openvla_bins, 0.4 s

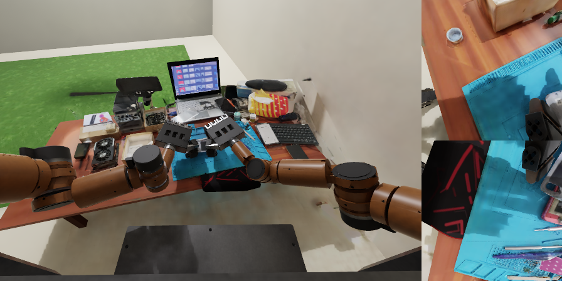R 21 28 900, -2 65 76, -15 75 -65, 89, tips -94 -64 157, -131 -157 152, -107 -178 151, -37 -90 43, -19 -109 35. L -124 40 889, 0 66 75, -48 -66 58, 65, tips -92 68 153, -122 146 149, -87 154 152, -37 90 42, -18 109 35. Base. Camera 711, 0 -68 -73

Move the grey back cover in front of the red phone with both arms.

128 128 127 130 128 127 140 128 127 127 132 132 129 132 132 129 128 128 128 128 128 128 128 128 128 128 128 128 108 128 128 128 128 128 128 128 128 128 128 128 128 128 128 128 128 128 128
